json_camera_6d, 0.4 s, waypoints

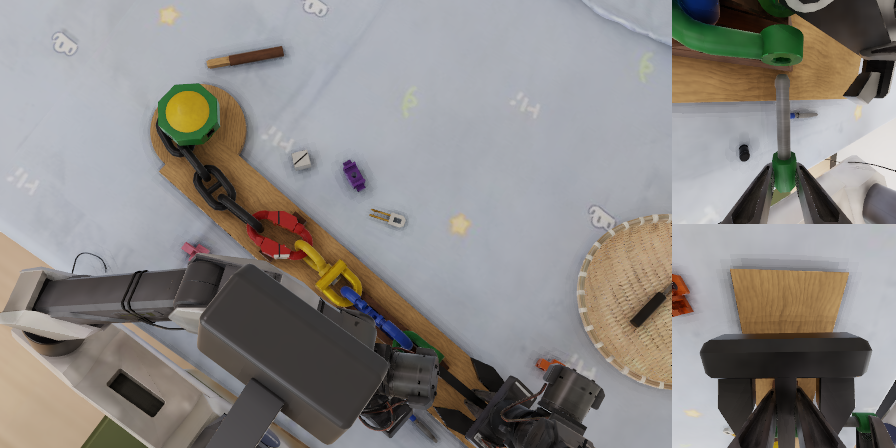R 205 261 1088, -35 -10 93, -63 76 -15, 14. L 68 293 1094, 20 60 77, 70 46 -54, 20. Camera 1190, 0 -18 -98
{"right": {"position": [0.205, 0.261, 1.088], "rotation": [0.694, 0.637, 0.336, -0.626, 0.764, -0.154], "gripper": 0.014}, "left": {"position": [0.068, 0.293, 1.094], "rotation": [0.684, -0.652, 0.328, 0.701, 0.463, -0.542], "gripper": 0.020}}

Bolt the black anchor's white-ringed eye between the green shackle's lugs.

{"right": {"position": [0.207, 0.266, 1.099], "rotation": [0.687, 0.650, 0.325, -0.641, 0.753, -0.151], "gripper": 0.000}, "left": {"position": [0.069, 0.291, 1.093], "rotation": [0.683, -0.659, 0.315, 0.703, 0.476, -0.528], "gripper": 0.000}}
